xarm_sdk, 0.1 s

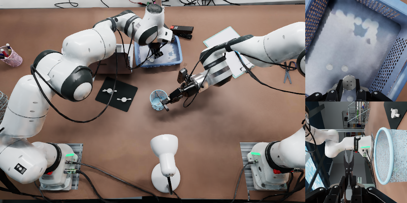R 247 -15 155, -49 87 0, -1 0 -100, 17. L 581 32 51, 0 0 -100, -84 -54 0, 27. Camera -46 29 1028, 32 2 -95, -1 -100 -2
right.set_servo_cartesian([246.8, -14.7, 155.3, -89.9, 0.3, 29.3])
right.set_gripper_position(163)
left.set_servo_cartesian([581.3, 31.9, 51.0, 179.9, 0.3, -57.2])
left.set_gripper_position(257)

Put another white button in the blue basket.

right.set_servo_cartesian([246.9, -14.9, 155.2, -89.9, 0.3, 29.4])
right.set_gripper_position(159)
left.set_servo_cartesian([589.0, 30.4, 44.1, 179.7, -0.1, -59.2])
left.set_gripper_position(4)
